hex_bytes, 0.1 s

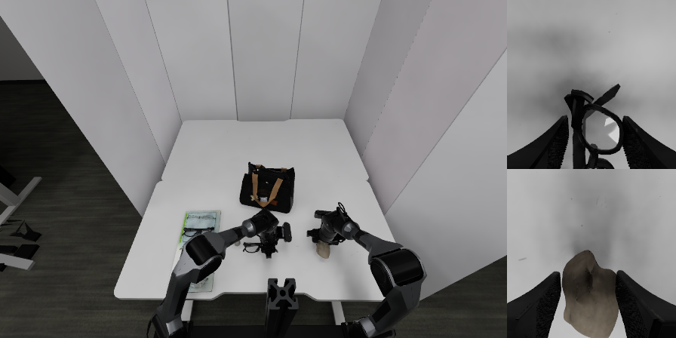R 268 894 433, 3 99 14, 99 -1 -15, 51. L 43 902 415, 4 100 3, 0 3 -100, 48. Camera 973, -1 72 69, 100 2 0

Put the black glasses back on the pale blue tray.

8008008008008008009847918457F47FB8067FE955
